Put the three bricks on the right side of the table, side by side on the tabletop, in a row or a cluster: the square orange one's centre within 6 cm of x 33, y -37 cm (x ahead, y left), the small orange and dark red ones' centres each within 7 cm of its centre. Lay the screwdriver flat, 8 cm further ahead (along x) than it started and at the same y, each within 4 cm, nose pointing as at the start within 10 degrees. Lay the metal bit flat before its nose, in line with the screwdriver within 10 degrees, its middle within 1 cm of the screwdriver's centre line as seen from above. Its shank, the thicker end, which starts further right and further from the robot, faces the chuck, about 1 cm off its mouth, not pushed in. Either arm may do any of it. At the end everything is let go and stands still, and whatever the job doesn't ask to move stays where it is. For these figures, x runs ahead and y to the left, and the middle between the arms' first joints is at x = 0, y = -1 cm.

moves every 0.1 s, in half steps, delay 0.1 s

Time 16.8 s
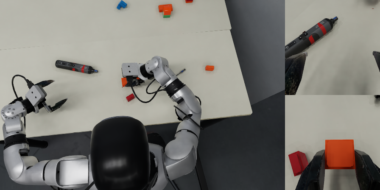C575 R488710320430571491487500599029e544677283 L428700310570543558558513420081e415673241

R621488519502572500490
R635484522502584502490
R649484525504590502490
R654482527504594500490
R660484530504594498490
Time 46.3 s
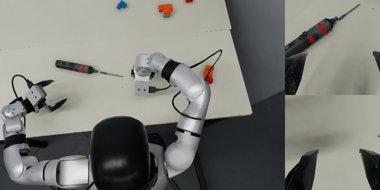C575 R505705322501599512400500506050e540644291 L428700310570543558558513420081e415673241

R500498504
R500498504
R500498504
R500498504
R500498504
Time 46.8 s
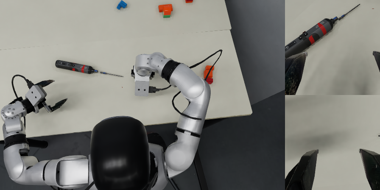C575 R505705322501599512400500506050e540644291 L428700310570543558558513420081e415673241

R500496504
R500498504
R500498504
R500498504
R500498504
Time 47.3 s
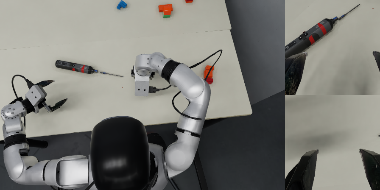C575 R505705322501599512400500506050e540644291 L428700310570543558558513420081e415673241

R500498504
R500498504
R500498504
R500498504
done
